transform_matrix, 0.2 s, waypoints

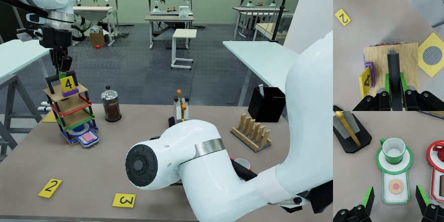R 321 -76 68, 62 -35 -70, -50 -86 -1, 78. L 549 395 271, -18 18 -97, 69 73 1, 19. Camera -94 1 563, 83 1 -57, 1 -100 1
right matrix: 0.605 -0.502 0.617 0.321 -0.357 -0.865 -0.353 -0.076 0.711 -0.007 -0.703 0.068; gripper: 0.078
left matrix: -0.705 0.687 -0.178 0.549 0.663 0.727 0.178 0.395 0.252 0.008 -0.968 0.271; gripper: 0.019

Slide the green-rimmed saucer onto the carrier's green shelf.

right matrix: 0.602 -0.504 0.620 0.324 -0.358 -0.864 -0.355 -0.078 0.714 -0.008 -0.700 0.062
left matrix: -0.701 0.688 -0.189 0.547 0.664 0.726 0.177 0.394 0.259 -0.002 -0.966 0.263; gripper: 0.000
